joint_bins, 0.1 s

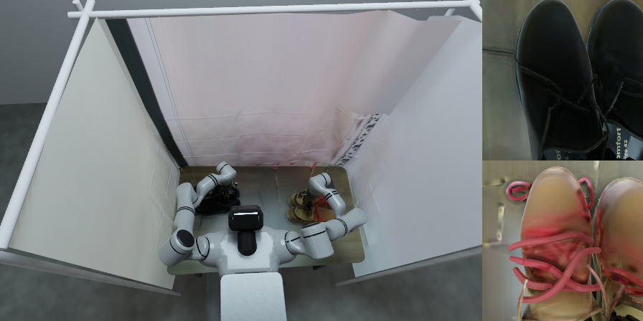R joints 19 83 -107 -85 -125 -86 288, 276 -346 59, -1 1 -100, -100 1 1, 21. L joints -67 -113 121 49 127 82 -316, 359 78 54, 0 1 -100, 100 -9 0, 14. Camera -189 38 1452, 48 -3 -87, -6 -100 1

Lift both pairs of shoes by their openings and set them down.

127 128 127 128 127 129 128 0 128 128 128 128 128 128 128 0
